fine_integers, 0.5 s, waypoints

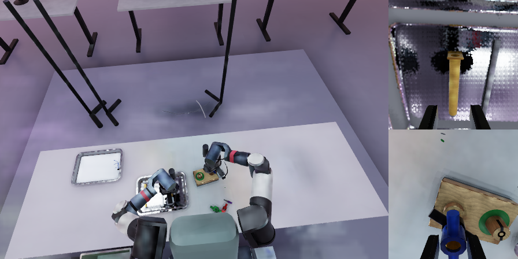R 401 -111 124, -1 -1 -100, -51 86 0, 29. L 294 179 67, 0 0 -100, -9 100 0, 32. Camera -94 23 1422, 53 -3 -85, -9 -100 -2
40149,-11119,12393,8278,-30223,91,2891,29422,17899,6709,1370,-31343,14,3236

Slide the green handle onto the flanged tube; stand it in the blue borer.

40163,-11097,12425,8272,-30221,80,4540,29403,17877,6716,1359,-31336,17,3200
